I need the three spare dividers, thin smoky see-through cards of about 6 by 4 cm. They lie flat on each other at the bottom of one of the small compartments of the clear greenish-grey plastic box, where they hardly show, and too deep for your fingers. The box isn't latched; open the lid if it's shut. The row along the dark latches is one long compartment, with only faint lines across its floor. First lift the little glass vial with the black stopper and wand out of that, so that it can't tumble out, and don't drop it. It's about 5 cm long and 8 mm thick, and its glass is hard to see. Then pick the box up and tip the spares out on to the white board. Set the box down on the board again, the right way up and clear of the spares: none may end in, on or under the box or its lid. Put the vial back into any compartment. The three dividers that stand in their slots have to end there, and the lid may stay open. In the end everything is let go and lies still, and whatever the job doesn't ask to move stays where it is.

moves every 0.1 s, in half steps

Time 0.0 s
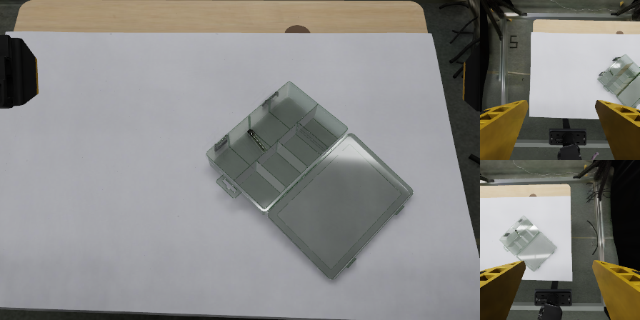C565 R566600316501587550600500498094 L427602320502588547600498499094

R483516507496494498494 L520522498504508498500
R469530512492490497494 L541544495510514497500
R459540517490486495500 L555554488512520495500
R458544519490486495494 L564548483517522493494
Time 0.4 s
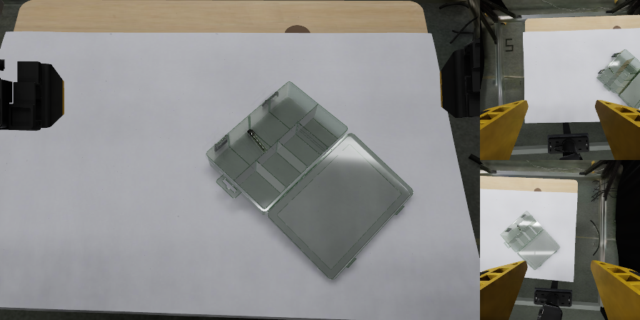C565 R560604318498588547600499506088 L433610320506587549600498492093

R458546519490486495494 L565548485519522491494
R460544519488488495500 L565550485517522491500
R458544519489488493493 L565552485515522491500
R458546519491488493493 L565554487515522489500
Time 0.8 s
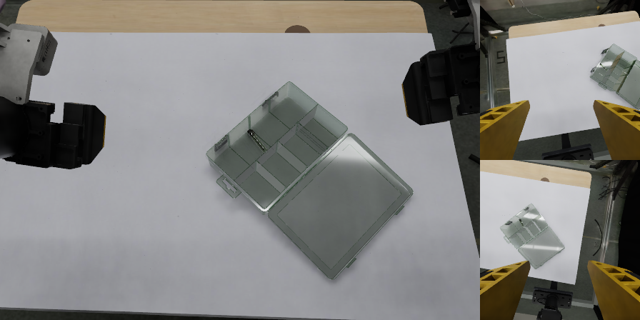C565 R553612321496591541599498516079 L443620318514582556598497480089

R459544517491488493500 L563552487513520489500
R461544517491488493494 L563554485513520491494
R458544519491488493494 L563554485515522491494
R458546519489488493500 L561554485515520491500
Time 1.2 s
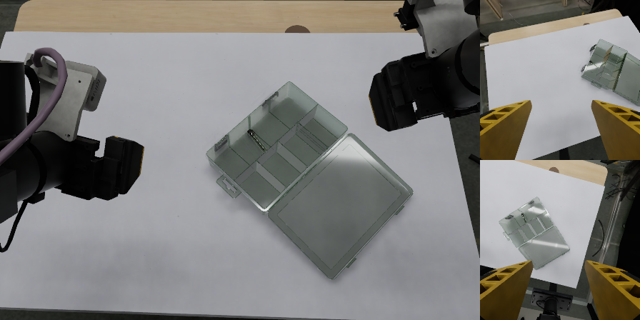C565 R545619323495594535597496524073 L453631317524576560594496468083

R458546519489488493493 L561554485513520491500
R458546519491486493493 L561556487513520491500
R459546517490486495500 L557556486513520491500
R457546517490486495493 L557556484513520491494
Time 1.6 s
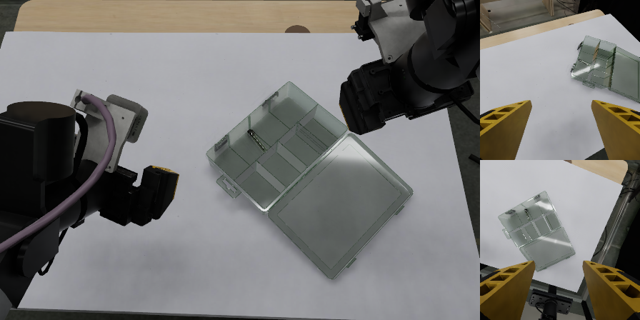C565 R538627326494596529594496533065 L463641315534570563590495456082

R456546519491486493493 L559556485513520493494
R457546517491484493500 L557556484511520493500
R454548518489484493494 L555558484510518495500
R450550520489482493494 L553562486510518495500
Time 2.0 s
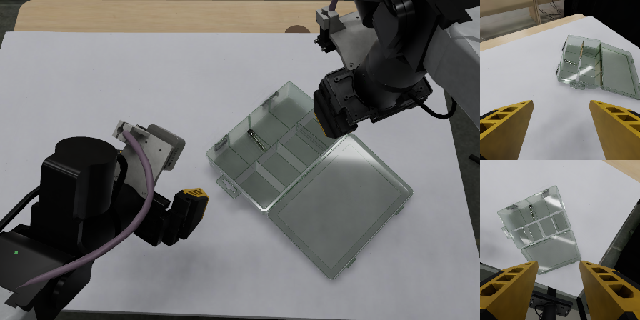C565 R531635328495598521591496541056 L474650313546562563583496444078

R454542520492484493500 L543558485508514497500
R450538526494482494493 L537556487506512498500
R445536532494478496493 L537550491508512499500
R453526530498482496500 L525540492504510500500
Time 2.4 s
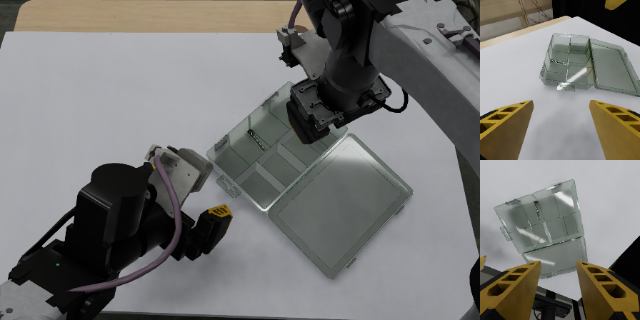C565 R523644330496599512587497549049 L481659312553558562577497436078

R451530530496480496494 L519540493504508500494
R443532532496478496494 L520532500508510499494
R452526528498480498500 L516530497504508500500
R452534524494480498493 L510532497502510502500
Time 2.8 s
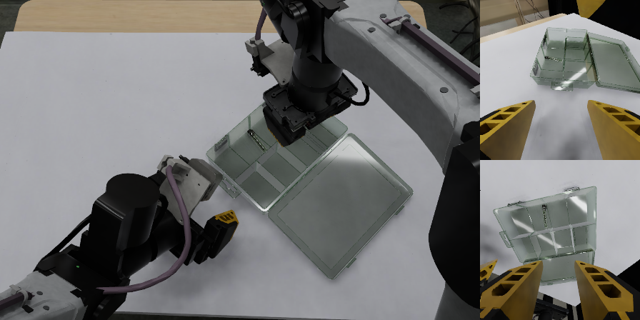C565 R516651333498600507583498556042 L484664312556555562575498434072

R452528528496482498493 L512522503506510498500
R448528528496480498500 L512522501506512498500
R463520515496484498500 L508518495504510502500
R471514516498486500493 L504514496502510502500
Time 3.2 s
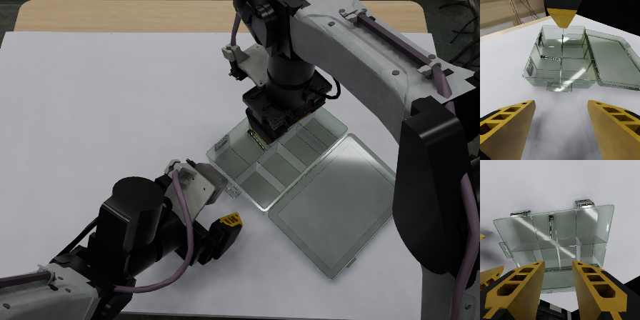C565 R510657336499600504578499562036 L486667313559554561573499431072

R473508516500488500493 L506508500506508500500
R471510516498488500500 L506508500504508498500
R471512510498488500500 L502510500504506500500
R473512510498490500500 L502506500504506500500
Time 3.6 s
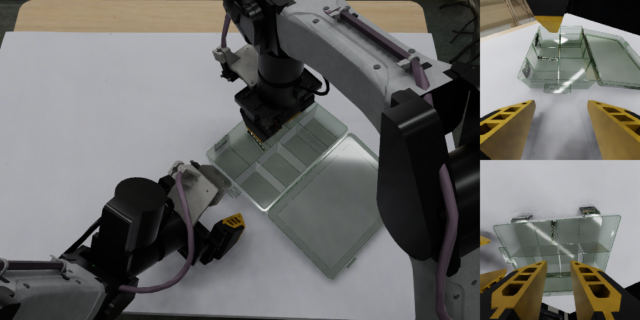C565 R508659338500600502576499565031 L487669313560552560571499429072

R475508510498490500500 L500506500504506500500
R475508510498490500500 L500504502504506500500
R475508510498490500500 L500506500
R477508508500492502500 L500504500
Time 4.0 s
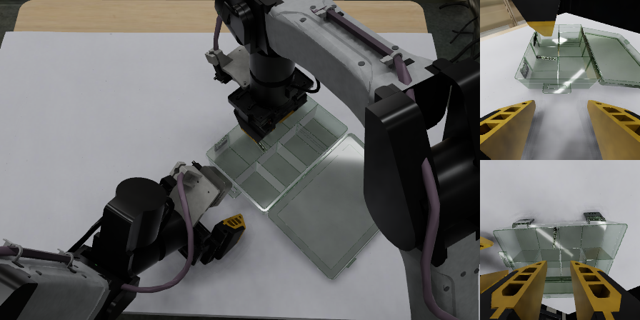C565 R506661339501600500574499567031 L487670314561552559570500428072

R481504507500494502500 L500500500
R486500505
R486498505
R486498505
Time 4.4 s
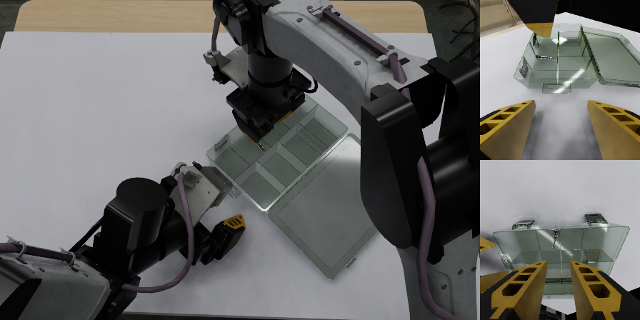C565 R506661339501600500574500567031 L487670314561552559569500428072

R486498505
R486498505
R488498501
R492500499
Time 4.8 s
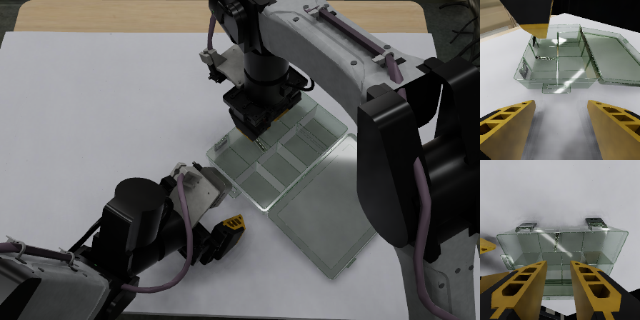C565 R504661340500600500573500569031 L487670314562552559569501427072

R496500500
hold
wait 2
L505496512
L510490521
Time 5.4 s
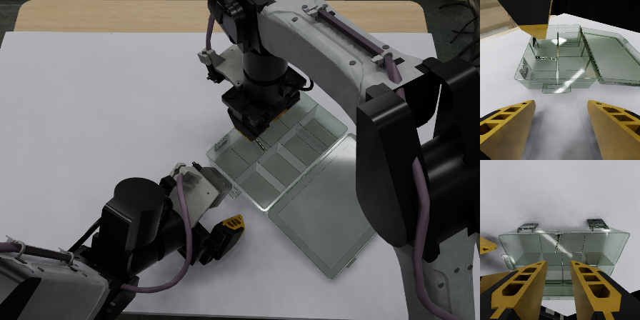C565 R504661340500600500572500569031 L487670314562552559569501427072

L522490532
L531488541
L528492532502500498492
L522494524500498498492
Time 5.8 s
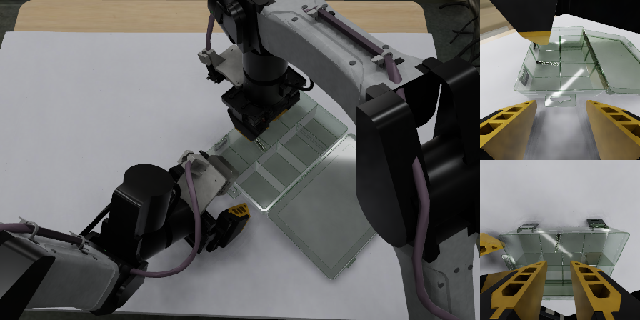C565 R504661340500600500572500569031 L490670318562552559569501427066

R502526498500514500500 L515494515502498498488
R504552496500530500500 L513492513502498498491
R507574491498528498500 L511492511502498498488
R509582485494520496500 L511492511502498498492
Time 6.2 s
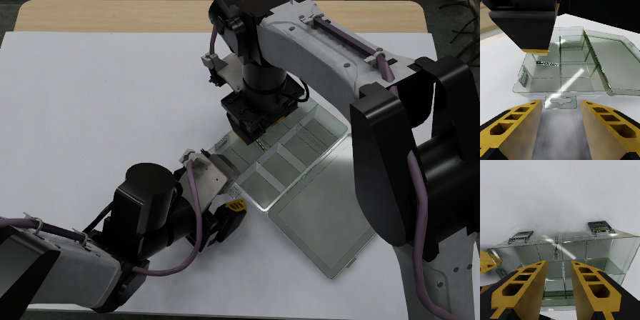C565 R503668340499600502578500563031 L490670318562552559568501427050

R509570489494512496500 L511494511502498498473
R507558491494508496500 L511494511502498498476
R507538492496506498500 L511494509500498500486
R506528494496504498500 L509496509500498500486
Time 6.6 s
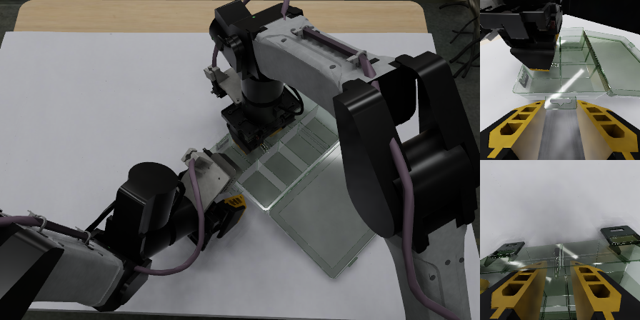C565 R503675341499600501579500561031 L491670319562552559569501427040

R507518492 L506498506500498498486
R507516492 L502500504
R506512494
R504512494
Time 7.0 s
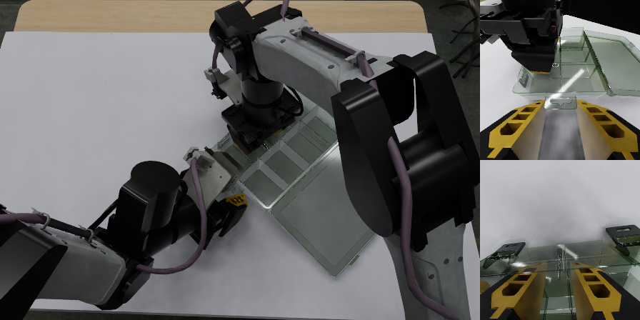C565 R503676340500600500579500561031 L491670319562552559569501427040

R504512494498504498494
R506512494498504498494
R504512494
R505512492
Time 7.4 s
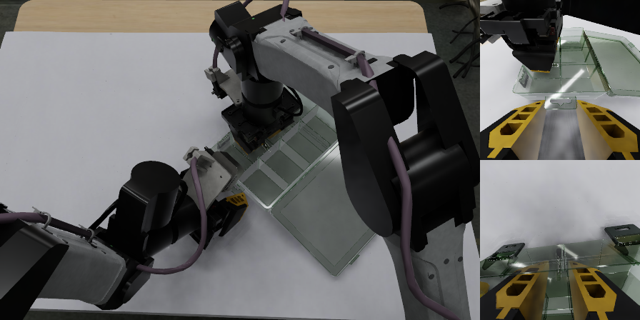C565 R503676341500600501580499560026 L491670319562551559569501428040

R505512492
R505512492
R505512492498502498481
R505512492498500498481
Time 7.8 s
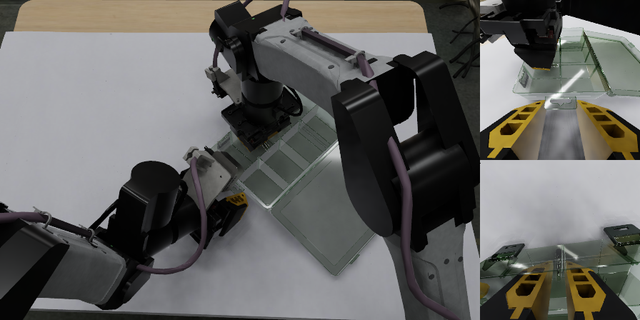C565 R503676341500600501580499560011 L491670319562551560569501428040

R505506490496500498493
R505504490
R505500492
R504496494
R502486498
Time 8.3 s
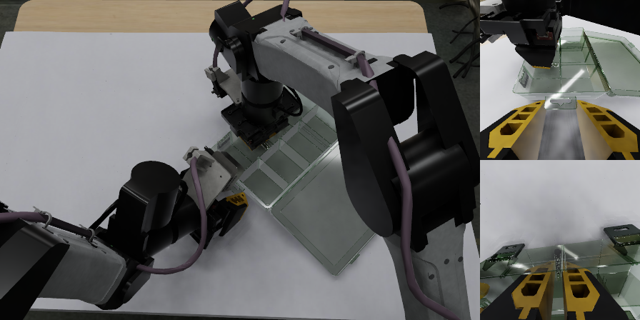C565 R503676341500600501580499560007 L491670319562551560569501428040

R500474502
R495454508
R493438513
R493436517506500502500
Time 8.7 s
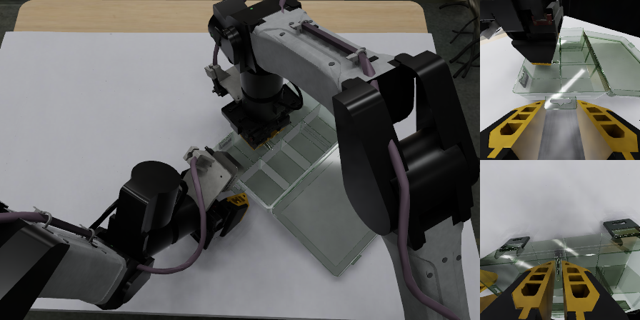C565 R504672339502600497580500560007 L492670319563551559569499427040

R493438515508500505500
R495442514510500505500
R495442512510500505500
R495438512510500505500
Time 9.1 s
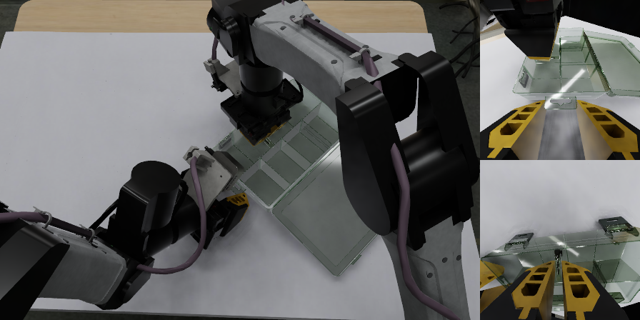C565 R504669339502600496580501560007 L492670319563551559569499427040

R497436510510500505500
R497434510512500505500
R497434510512500505500
R497430510512500505500
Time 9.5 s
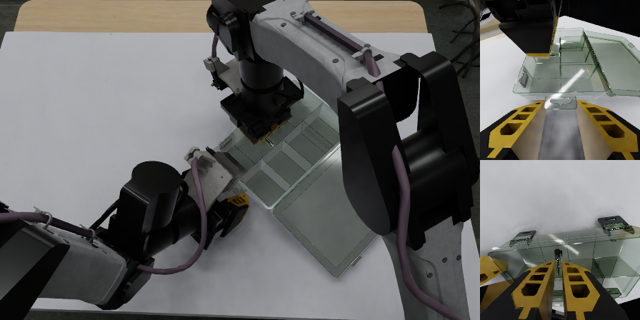C565 R504668339503600494580501560007 L492670319563551559568500427040

R497430512514500505500
R497436512514500505500
R497438512514500505500
R497438512514500505500
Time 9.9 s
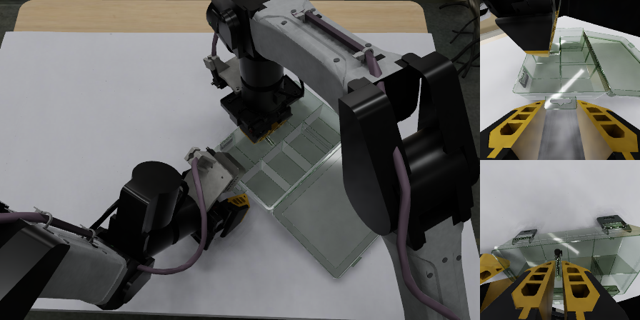C565 R504667339503600494580501560007 L492670319563551558568500427040

R497440512514500505500
R497440512514500505500
R495448516515500507500
R495466514512500505500
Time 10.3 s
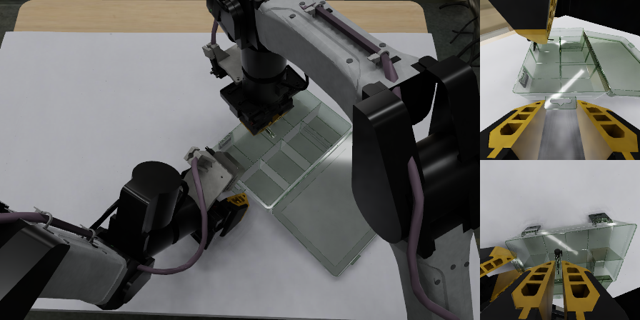C565 R503660340500600499580501560007 L492670319562551559569500427040

R500488506
R502504502
R502506500
R502506500
R502506500
R500506500
R502506500
R502506500
R502506500
R502506500
R500506500
R502506500
R502506500
R500506500
R500506498
R500506500
R502506500
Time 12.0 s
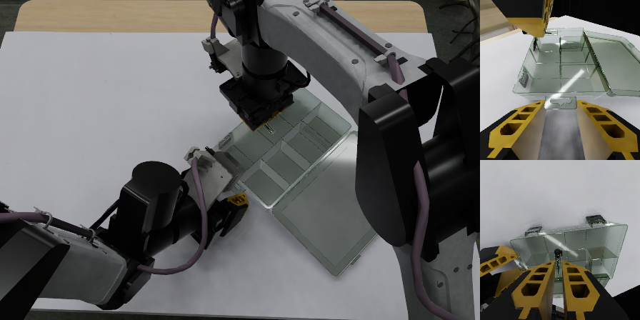C565 R503659340500600500580500560007 L492670319562551559569500427040

R502504500
hold
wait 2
R523486516502498498500 L500488500
R544474530504496498500 L500478502
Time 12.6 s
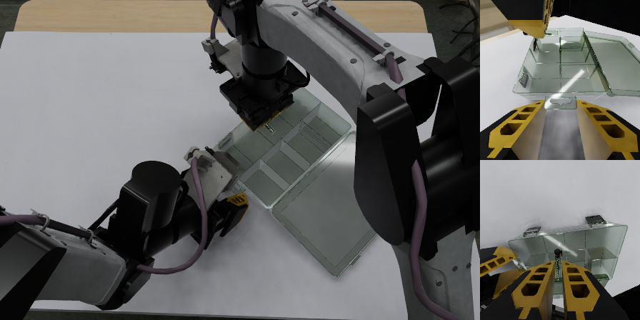C565 R504658341500600500580500560007 L491669319562552559569500428040

R561464545508494499500 L502466502498498500490
R557468541506494498500 L504468506
R557468539506492498500 L503466508498494496490
R557468539506488498500 L505460512498492494490
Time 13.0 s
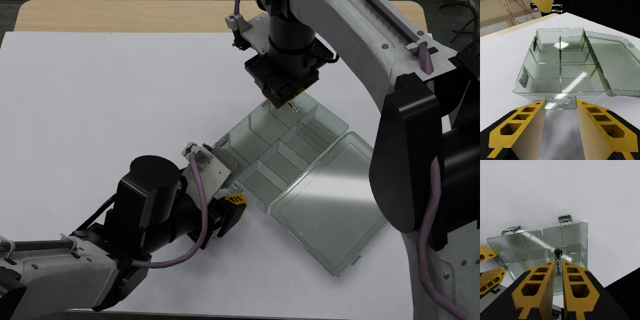C565 R513653347500600503579498561007 L490667318560555557570497429040

R567466545508488499500 L505456514496490494490
R555474536506490498500 L507460515498492494490
R557478535506490496500 L509456517498492494490
R561482535504488496500 L509452517496490494490
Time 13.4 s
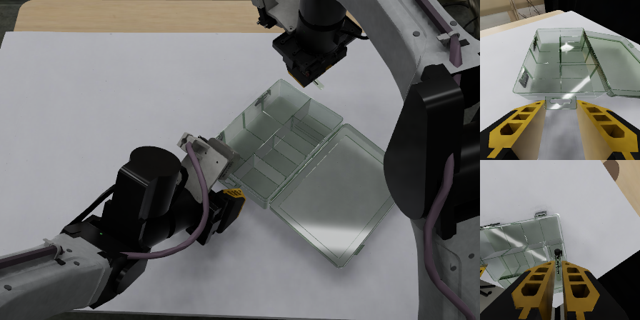C565 R522648354501600507578495563007 L490664318558559557574492433040

R575480542506488496500 L509444517495488492490
R560486533506490498500 L511452517499492492490
R562490529506488498500 L511450517499490490490
R564494527506486498500 L511448517495490492490
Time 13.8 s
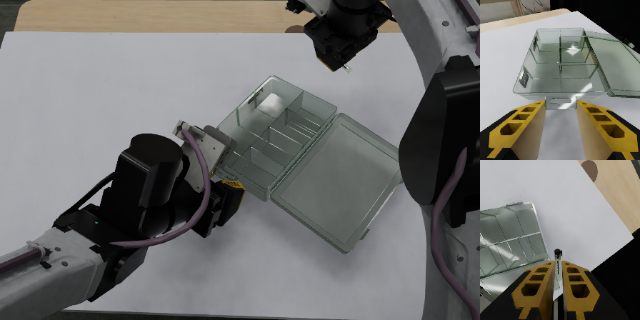C565 R533647359502600510575492565007 L489660318555563556578486439040

R578494534506486496500 L509440517493488491490
R562494529506490498500 L511444519499490490490
R562500529506488498500 L511442519499490490490
R564502531508486499500 L509442517493488489490
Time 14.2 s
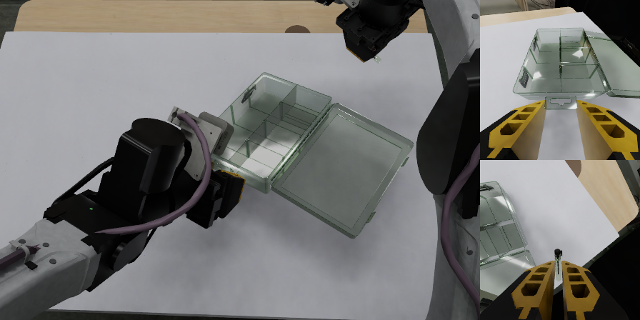C565 R543646363502599512573490568007 L489656319552566553581480446040

R577504536510486499500 L509436517491486489490
R564504527508490499500 L510438521497488488490
R564504527506488498500 L510440521497486488490
R566504529508486499500 L507444519493486487490
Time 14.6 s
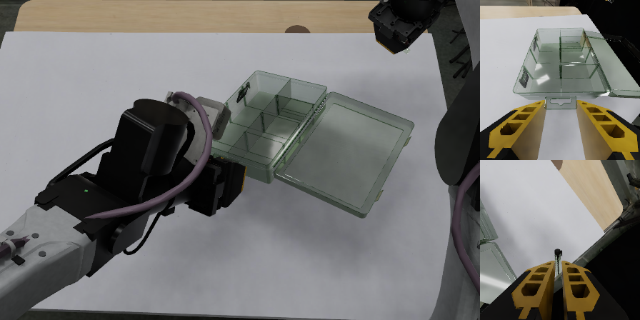C565 R555647368504599516570486570007 L489651319550570551584472454040

R578508534508486499500 L503442518489484487490
R564506525506488498500 L504444520495486488490
R562504527508488501500 L506446521495486486490
R562504531510486501500 L507448517491486483490
